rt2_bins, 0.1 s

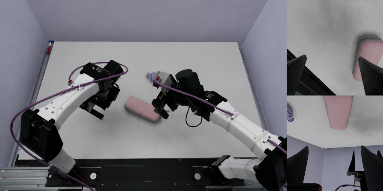R 262 -60 184, 43 66 -61, -87 49 -7, 92. L 251 165 143, 16 21 -96, 89 -45 5, 93. Camera -169 25 942, 52 -2 -86, 0 -100 2

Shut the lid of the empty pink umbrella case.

0 128 128 128 128 128 128 2 128 128 128 128 128 128 0
